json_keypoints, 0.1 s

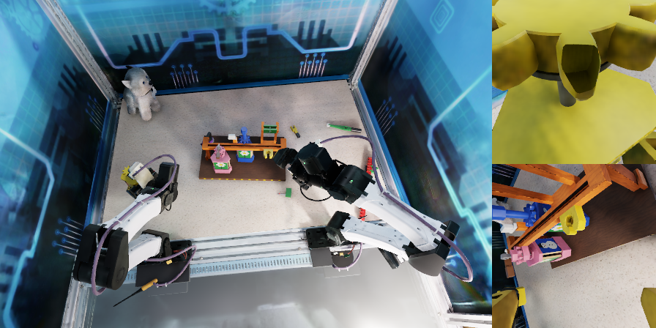R 194 -138 222, 61 43 -67, -33 -63 -70, 84. L 243 385 106, 51 76 -40, 81 -58 -9, 55. Camera -185 9 982, 46 -2 -89, -9 -100 -2
{"right": {"points": [121.2, -189.5, 302.3, 211.5, -105.7, 258.5, 177.3, -171.0, 185.7]}, "left": {"points": [181.9, 293.1, 154.6, 272.7, 362.9, 102.8, 212.4, 406.4, 109.6]}}

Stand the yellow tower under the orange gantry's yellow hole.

{"right": {"points": [121.2, -189.5, 302.2, 211.4, -105.6, 258.4, 177.2, -171.0, 185.6]}, "left": {"points": [180.5, 271.7, 164.3, 264.3, 342.5, 112.7, 240.3, 366.1, 117.5]}}
